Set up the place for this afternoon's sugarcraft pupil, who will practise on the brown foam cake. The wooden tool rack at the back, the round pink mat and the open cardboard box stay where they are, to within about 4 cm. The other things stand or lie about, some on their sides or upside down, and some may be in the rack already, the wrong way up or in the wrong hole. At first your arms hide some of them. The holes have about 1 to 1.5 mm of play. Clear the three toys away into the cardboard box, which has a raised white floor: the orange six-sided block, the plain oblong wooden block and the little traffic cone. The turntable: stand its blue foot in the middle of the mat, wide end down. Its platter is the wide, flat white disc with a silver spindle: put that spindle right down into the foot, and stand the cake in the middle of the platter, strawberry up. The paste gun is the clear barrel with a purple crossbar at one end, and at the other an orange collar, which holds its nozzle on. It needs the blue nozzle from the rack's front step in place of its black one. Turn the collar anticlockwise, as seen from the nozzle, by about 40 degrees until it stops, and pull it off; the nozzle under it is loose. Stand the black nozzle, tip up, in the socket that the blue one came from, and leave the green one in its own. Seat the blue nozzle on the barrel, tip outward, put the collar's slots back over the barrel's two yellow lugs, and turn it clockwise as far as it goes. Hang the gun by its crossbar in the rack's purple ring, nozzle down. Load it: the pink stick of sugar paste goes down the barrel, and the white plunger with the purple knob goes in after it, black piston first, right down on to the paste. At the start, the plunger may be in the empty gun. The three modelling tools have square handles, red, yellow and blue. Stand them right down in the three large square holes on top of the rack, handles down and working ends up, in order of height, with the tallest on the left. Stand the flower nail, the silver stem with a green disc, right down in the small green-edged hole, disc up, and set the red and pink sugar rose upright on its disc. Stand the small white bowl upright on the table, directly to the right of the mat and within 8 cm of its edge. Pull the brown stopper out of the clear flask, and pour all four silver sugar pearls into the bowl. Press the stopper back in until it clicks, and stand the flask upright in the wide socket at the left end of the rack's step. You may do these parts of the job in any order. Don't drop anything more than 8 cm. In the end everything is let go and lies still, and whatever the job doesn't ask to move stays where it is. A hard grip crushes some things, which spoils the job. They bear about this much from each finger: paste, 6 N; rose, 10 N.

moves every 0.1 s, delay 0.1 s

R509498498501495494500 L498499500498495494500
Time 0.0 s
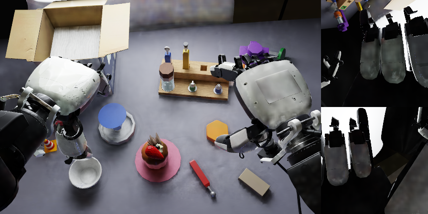C561 R514622319415548522504548412093 L458625315561579496522488597093

R518497495501490489500 L494499500496490488500
R529495496501490486500 L491499501495487487500
R536495498501492484500 L489499501495487487500
R538494498500493483500 L490498501495487486500
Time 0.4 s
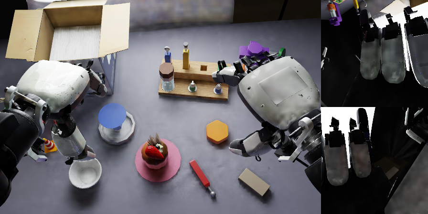C561 R519620316421560511523547415093 L458624315573568500508492599093

R538494496499494483500 L488498501495487487500
R540493495498497483500 L489498501496487487500
R542493494497499482500 L490499501496486487500
R542492492497502483500 L489500501496487488500
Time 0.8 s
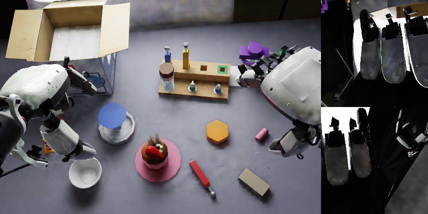C561 R531618314436577503541537417093 L456624314585551509489501599093

R541491491497506484500 L490499500496488488500
R528494494497506490500 L492499500497492493500
R523494492497508492500 L491499501497491492500
R527495491497511489500 L492498501496488488500
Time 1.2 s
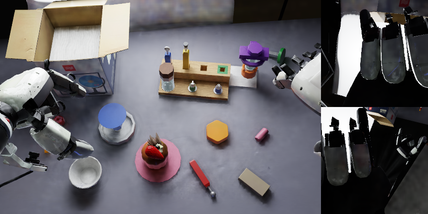C561 R545616311453588503543526414093 L453623314590539519475509596093

R530493490497513488500 L490499500496487487500
R526494490497513489500 L489499500496486487500
R522495491497513489500 L489500499496487488500
R520496491496512488500 L490499499496487488500
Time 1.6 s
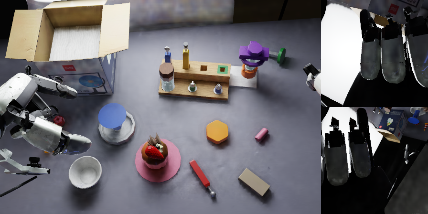C561 R557614308469595506531516406093 L451622314591522534461522590093

R516496492496510486500 L491499499496487488500
R514496494496509485500 L491499499497486488500
R512497495495507484500 L491499498497486488500
R511497496495506483500 L491500497497487488500
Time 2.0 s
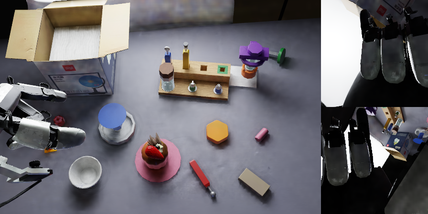C561 R565613305488599503518506402093 L448621314586507551450536579093

R505498497497503489500 L491499498497486488500
R499499499499501496500 L491500498497487489500
R499500499 L492499498497486488500
L492500497497486488500
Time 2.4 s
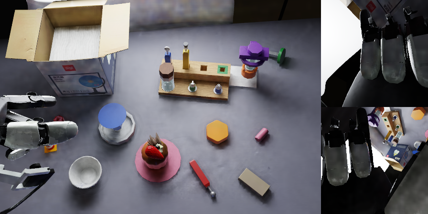C561 R566612305499600500514500401093 L444621314574494567444549566093

L492499498498486488500
L492500497498486488500
L492500497498486488500
L493500497498487489500
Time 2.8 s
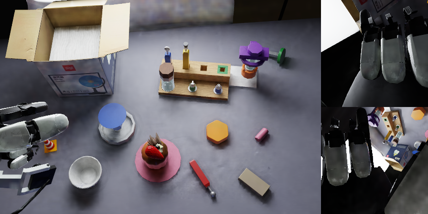C561 R566612304499600500514500401093 L441620314556484581442562552093

L493500498499486488500
L493499498499486488500
L494500497499487489500
L494498498500486487500
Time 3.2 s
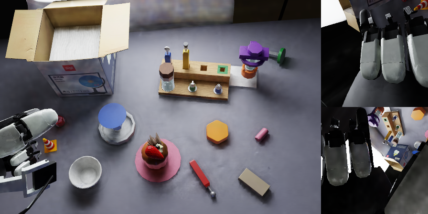C561 R566612304500600500514500401093 L438619313534477591445574539093

L495500498500487488500
L495500498500487488500
L495500498500487487500
L496500498501487487500
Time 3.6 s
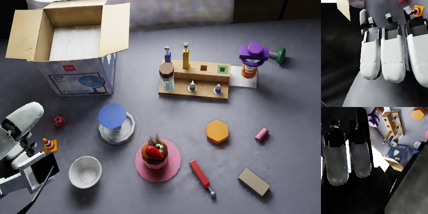C561 R566612304500600500514500401093 L435618313509473596453583529093

L496500498501487487500
L497500498501488487500
L497500498501487487500
L497500498501487487500
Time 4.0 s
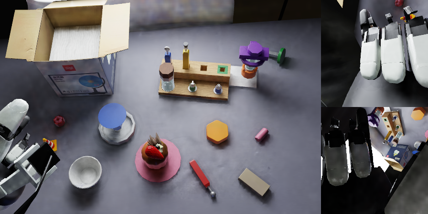C561 R566612304500600500514500401093 L432617313484472595465591522093

L497500498502488487500
L497499499502488487500
L500500500501494493500
L502500500500499497500
